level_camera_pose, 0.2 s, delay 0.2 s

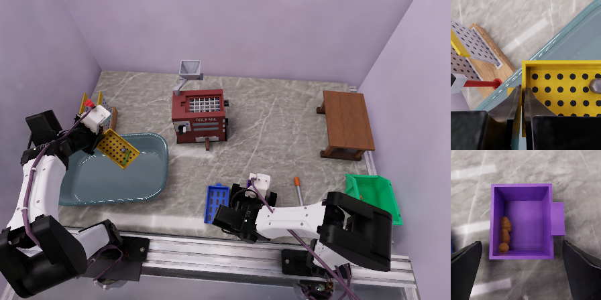R 93 823 281, 20 54 82, 97 0 -24, 85. L -387 683 444, 31 55 78, 78 33 -54, 3. Camera 849, 1 87 50, 100 -1 0
R523706320520554582597500476085 L403671361531555578578533446003

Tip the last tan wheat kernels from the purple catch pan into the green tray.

R523706320520554582597500476086 L408661358513542590560569459000
